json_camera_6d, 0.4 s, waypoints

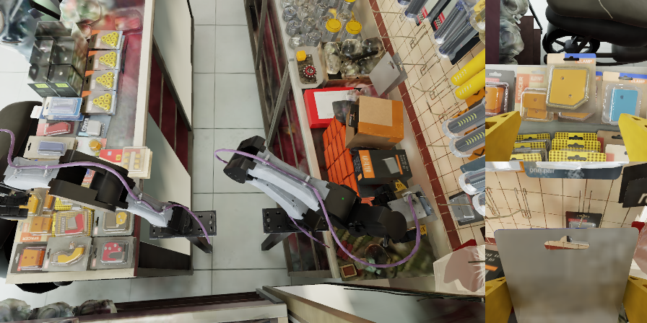R 424 116 758, 91 -15 38, 29 90 -33, 91. L -645 100 877, -51 34 79, -6 -93 36, 93. Camera 994, 3 -35 -94
{"right": {"position": [0.424, 0.116, 0.758], "rotation": [0.290, -0.414, -0.863, 0.290, 0.897, -0.332], "gripper": 0.091}, "left": {"position": [-0.645, 0.100, 0.877], "rotation": [-0.859, -0.136, -0.493, -0.059, -0.931, 0.360], "gripper": 0.093}}

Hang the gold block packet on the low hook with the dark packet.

{"right": {"position": [0.470, 0.123, 0.789], "rotation": [0.314, -0.390, -0.865, 0.244, 0.914, -0.324], "gripper": 0.080}, "left": {"position": [-0.645, 0.100, 0.877], "rotation": [-0.859, -0.136, -0.493, -0.059, -0.931, 0.360], "gripper": 0.093}}
